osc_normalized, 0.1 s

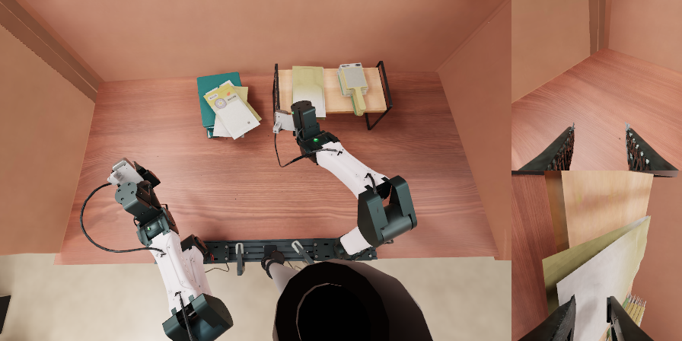R 467 -123 177, 84 -10 -54, 54 1 84, 24. L 256 429 223, 78 56 -28, 58 -81 0, 39. Camera 16 35 900, 31 1 -95, -2 -100 -2

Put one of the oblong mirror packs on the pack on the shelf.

[-0.053, 0.028, 0.007, -0.001, -0.009, 0.027, 0.48, 0.000, 0.000, 0.000, 0.000, 0.000, 0.000, 0.14]
